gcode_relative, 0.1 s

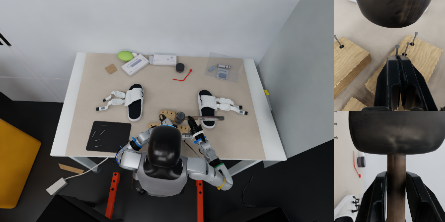R 285 -109 136, 84 53 12, -10 -7 99, 20. L 266 -41 54, 52 -76 -39, -82 -57 1, 1. Camera -175 -16 1037, 48 3 -88, 10 -99 2

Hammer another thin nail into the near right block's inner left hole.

T1 G91 G1 X0.1 Y0.1 Z-2.6 A-0.4 B0.5 C0.0 S0.0
T2 G91 G1 X0.3 Y-0.1 Z-1.6 A0.0 B0.0 C0.0 S0.0
